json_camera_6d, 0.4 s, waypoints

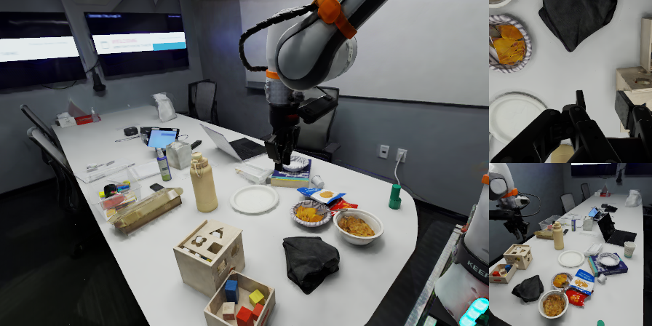R 102 2 633, 5 88 47, -62 39 -68, 37. Camera 615, -10 -90 -43
{"arm": {"position": [0.102, 0.002, 0.633], "rotation": [0.781, 0.261, -0.567, -0.622, 0.393, -0.677], "gripper": 0.037}}

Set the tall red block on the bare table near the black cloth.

{"arm": {"position": [0.041, 0.154, 0.572], "rotation": [0.819, 0.210, -0.534, -0.570, 0.405, -0.715], "gripper": 0.036}}
